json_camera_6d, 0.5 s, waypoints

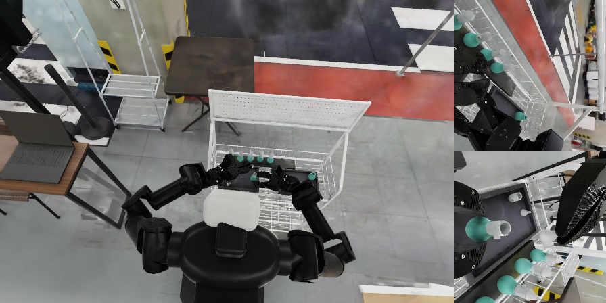R 152 149 1340, -71 -6 70, 49 -75 44, 37. L 119 72 1249, 76 -20 62, 54 73 -43, 6. Camera 1335, 2 -50 -87
{"right": {"position": [0.152, 0.149, 1.340], "rotation": [-0.501, -0.655, -0.566, 0.490, -0.754, 0.438], "gripper": 0.037}, "left": {"position": [0.119, 0.072, 1.249], "rotation": [0.364, -0.659, -0.658, 0.535, 0.726, -0.431], "gripper": 0.006}}

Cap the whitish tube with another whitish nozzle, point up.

{"right": {"position": [0.152, 0.149, 1.340], "rotation": [-0.501, -0.655, -0.566, 0.490, -0.753, 0.438], "gripper": 0.000}, "left": {"position": [0.137, 0.094, 1.242], "rotation": [0.343, -0.616, -0.709, 0.469, 0.767, -0.438], "gripper": 0.000}}
